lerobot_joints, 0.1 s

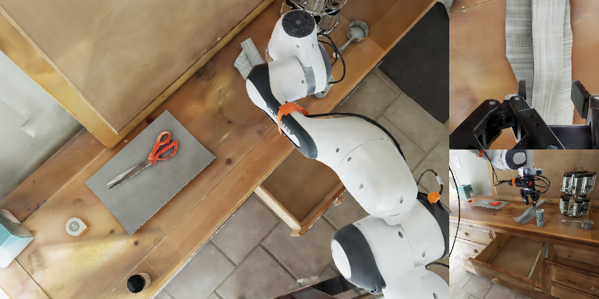R joints -3 43 4 -74 -3 121 -11, 766 -7 68, 9 2 -100, -21 98 0, 50. Camera 356 275 1160, 23 -8 -97, -31 -95 0
{"j1.pos": -3.5, "j2.pos": 42.8, "j3.pos": 3.9, "j4.pos": -74.2, "j5.pos": -2.8, "j6.pos": 121.5, "j7.pos": -11.5, "grip.pos": 56}

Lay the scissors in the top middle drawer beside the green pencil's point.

{"j1.pos": -2.0, "j2.pos": 38.5, "j3.pos": 7.1, "j4.pos": -77.2, "j5.pos": -4.8, "j6.pos": 119.4, "j7.pos": -20.7, "grip.pos": 57}
